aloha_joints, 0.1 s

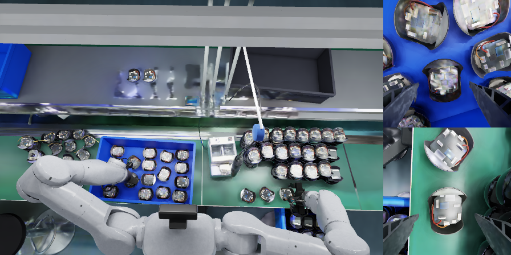R joints -67 26 7 -99 3 -27 19, 153 -528 63, 19 15 -97, 98 7 21, 79. L joints 130 47 -78 -131 -121 17 14, 214 298 58, 0 0 -100, -37 -93 0, 75. Camera 71 -45 1254, 35 2 -94, 2 -100 -1
[2.272, 0.821, -1.357, -2.278, -2.113, 0.303, 0.246, 0.91, -1.168, 0.455, 0.121, -1.721, 0.049, -0.470, 0.324, 0.96]

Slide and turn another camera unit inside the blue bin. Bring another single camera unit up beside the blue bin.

[2.327, 0.808, -1.381, -2.256, -2.103, 0.286, 0.258, 0.92, -1.169, 0.431, 0.123, -1.707, 0.049, -0.460, 0.323, 0.96]
